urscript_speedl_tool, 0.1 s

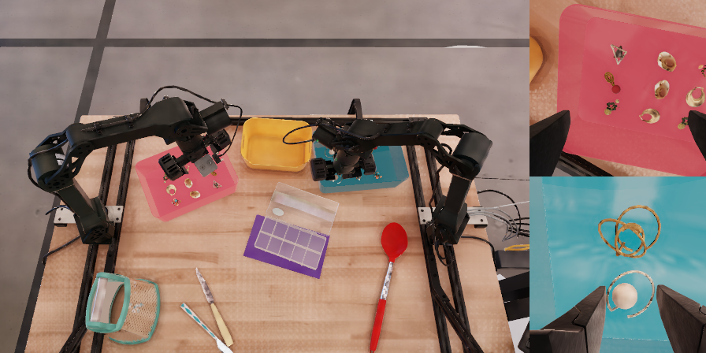R 214 1037 469, -4 100 1, 99 4 14, 32. L -168 903 456, 4 99 9, -82 9 -57, 80. Camera 1052, 0 91 41, 100 0 0

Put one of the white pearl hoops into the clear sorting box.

speedl(in_tool([0.012, 0.006, -0.010, -0.02, 0.06, 0.02]), a=5) # right
rq_move(177) # right
speedl(in_tool([-0.089, 0.111, -0.007, -0.15, 0.12, 0.31]), a=5) # left
rq_move(0) # left
